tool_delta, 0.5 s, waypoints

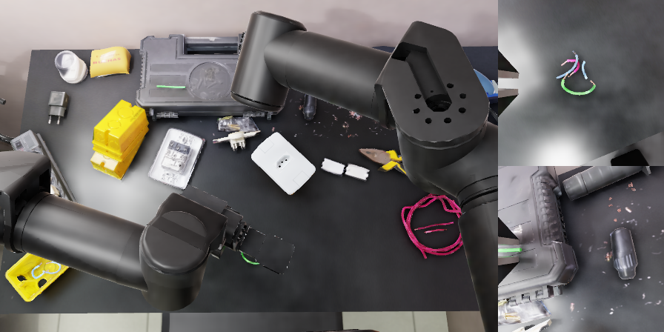R 17 782 409, -9 97 24, -26 21 -94, 12. L -56 780 97, -1 100 1, -43 1 -90, 11. Camera 862, 0 96 28, 100 0 0

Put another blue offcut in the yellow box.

R494491465500499500501 L519493505500502480501
